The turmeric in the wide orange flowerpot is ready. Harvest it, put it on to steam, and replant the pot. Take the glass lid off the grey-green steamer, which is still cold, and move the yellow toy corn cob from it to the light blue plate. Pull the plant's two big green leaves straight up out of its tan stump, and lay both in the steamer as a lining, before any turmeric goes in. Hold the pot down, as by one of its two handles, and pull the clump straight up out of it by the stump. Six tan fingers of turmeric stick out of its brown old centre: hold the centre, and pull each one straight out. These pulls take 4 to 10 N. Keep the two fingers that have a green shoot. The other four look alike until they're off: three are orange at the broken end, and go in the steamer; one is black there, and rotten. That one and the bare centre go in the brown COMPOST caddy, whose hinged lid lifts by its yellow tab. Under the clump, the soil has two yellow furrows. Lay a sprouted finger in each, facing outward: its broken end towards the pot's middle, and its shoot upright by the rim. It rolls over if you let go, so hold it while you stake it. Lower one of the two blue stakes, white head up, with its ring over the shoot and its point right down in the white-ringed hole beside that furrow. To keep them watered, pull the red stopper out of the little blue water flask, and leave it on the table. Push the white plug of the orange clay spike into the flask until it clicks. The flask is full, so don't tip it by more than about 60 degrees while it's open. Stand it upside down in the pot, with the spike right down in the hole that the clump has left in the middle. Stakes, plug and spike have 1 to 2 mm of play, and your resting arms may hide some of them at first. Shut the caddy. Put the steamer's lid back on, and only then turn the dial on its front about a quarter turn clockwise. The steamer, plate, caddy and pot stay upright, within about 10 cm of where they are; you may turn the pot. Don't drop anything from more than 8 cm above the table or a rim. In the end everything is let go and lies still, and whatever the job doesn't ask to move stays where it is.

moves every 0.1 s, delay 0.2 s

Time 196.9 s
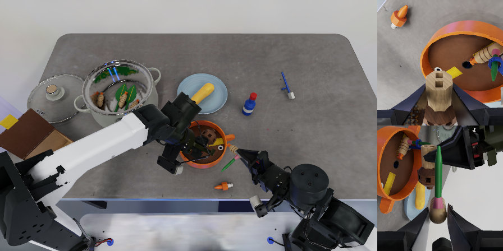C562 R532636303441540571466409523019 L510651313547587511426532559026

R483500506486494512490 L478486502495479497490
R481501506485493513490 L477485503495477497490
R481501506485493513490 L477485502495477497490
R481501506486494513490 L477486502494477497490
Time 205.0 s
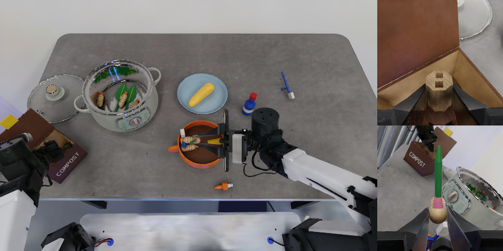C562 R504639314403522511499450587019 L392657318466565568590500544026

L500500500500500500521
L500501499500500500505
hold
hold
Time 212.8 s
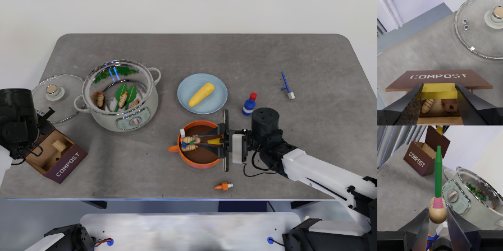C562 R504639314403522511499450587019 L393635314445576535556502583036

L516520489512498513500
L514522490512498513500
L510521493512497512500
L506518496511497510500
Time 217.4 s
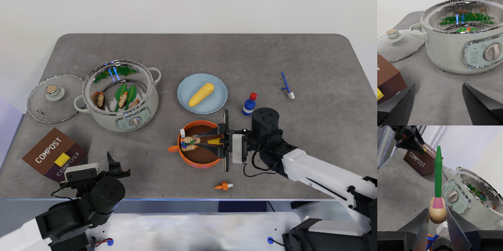C562 R504639314403522511499450587019 L437647307477537590597515518053

L526495503496523504500
L527494503497524504500
L527493503497524503500
L527492503498524503500
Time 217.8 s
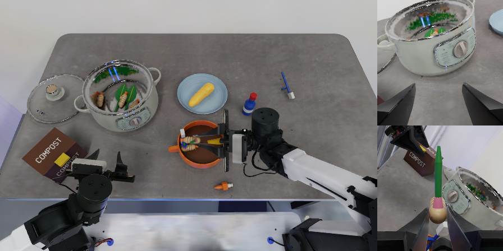C562 R504639314403522511499450587019 L445645308500541591597521491053

L528491503498524503500
L528492502498524503500
L528492502498524503500
L528492501498524502500
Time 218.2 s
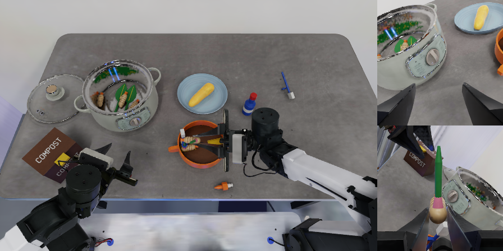C562 R504639314403522511499450587019 L454643310522546586590524464053

L528491501498524502500
L528491501498524502500
L527491501498524503500
L526493500498524503500
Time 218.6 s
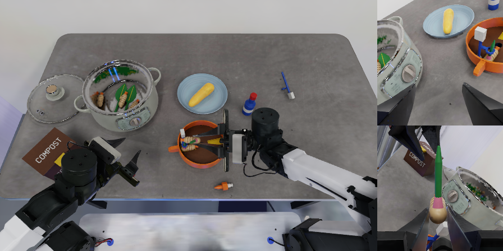C562 R504639314403522511499450587019 L461641311540550577578526443053

L526493499498524503500
L526493498497524502500
L526493498497524502500
L525493498497524502500
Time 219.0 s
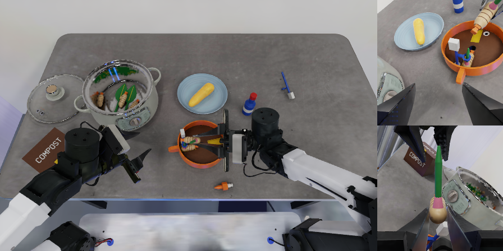C562 R504639314403522511499450587019 L471639313558556559555526421053

L524494498497524502500
L524494497497524502500
L524493497497524502500
L523493497497523502500
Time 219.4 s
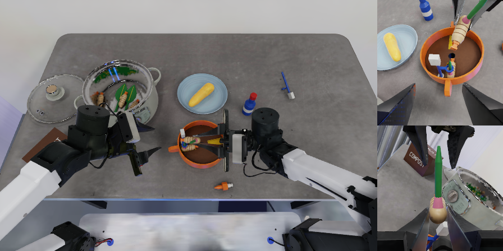C562 R504639314403522511499450587019 L480637314569562538530523407053

L523496496497522502500
L524498495496522502500
L524503494497518501500
L522506494497513500500
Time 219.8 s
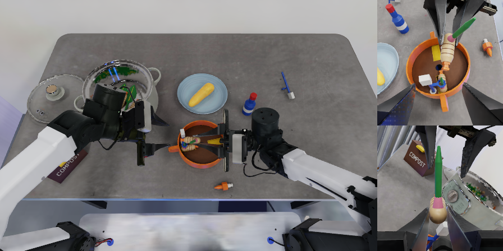C562 R504639314403522511499450587019 L488635316573566517504521402053

L518505495498508499500
L514504496498505498500
L513504497499503498500
L512504498499502498500
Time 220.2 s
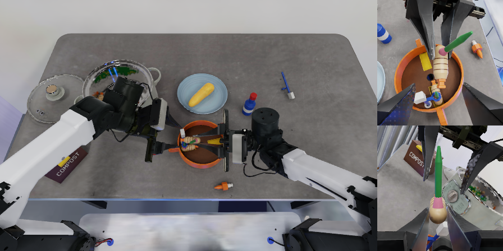C562 R504639314403522511499450587019 L495638315573568505490518402053

L510505498
L508506499
L508506499
L509505499
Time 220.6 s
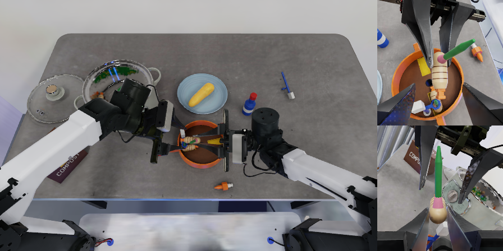C562 R504639314403522511499450587019 L498639315574567504489518402053

L508504498
L505502498
L503501499
L502501499
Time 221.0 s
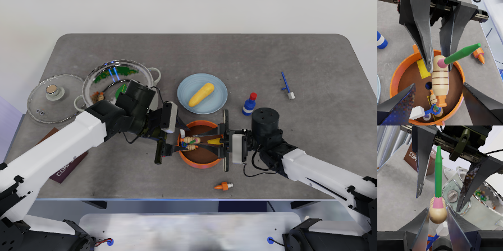C562 R504639314403522511499450587019 L500641315574567504489518402053

L502501499
L502501499
L502500498
L501500498
L501500498
